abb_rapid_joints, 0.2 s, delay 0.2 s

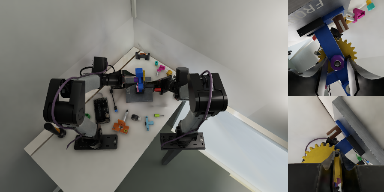R joints 1 91 21 32 -45 90, 293 -56 64, 54 71 -45, -63 -1 -77, 8. L joints -7 86 36 -5 44 -99, 291 28 99, 34 -73 -59, 87 2 49, 36. Camera -192 -8 837, 47 -2 -88, -2 -100 1
T_ROB_R: MoveAbsJ [1.0,91.3,20.7,31.7,-44.7,90.2], vmax, fine, tool0;
T_ROB_R: g_MoveTo 7.7;
T_ROB_L: MoveAbsJ [-6.5,85.6,36.2,-4.9,43.7,-99.1], vmax, fine, tool0;
T_ROB_L: g_MoveTo 35.9;

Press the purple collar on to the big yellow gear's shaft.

T_ROB_R: MoveAbsJ [2.6,91.3,21.2,31.0,-45.0,89.8], vmax, fine, tool0;
T_ROB_R: g_MoveTo 0.0;
T_ROB_L: MoveAbsJ [-3.1,83.4,36.7,-10.2,45.6,-95.2], vmax, fine, tool0;
T_ROB_L: g_MoveTo 36.7;
